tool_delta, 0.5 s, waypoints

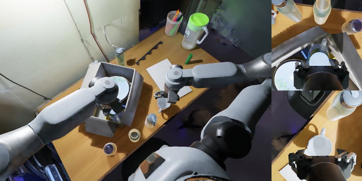R 181 842 287, 0 100 0, -99 0 17, 102. L -123 780 210, -1 100 3, -70 1 -71, 68. Camera 963, 0 92 39, 100 0 0

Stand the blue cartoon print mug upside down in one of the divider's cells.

R500500500500500500499 L503499559500500500459
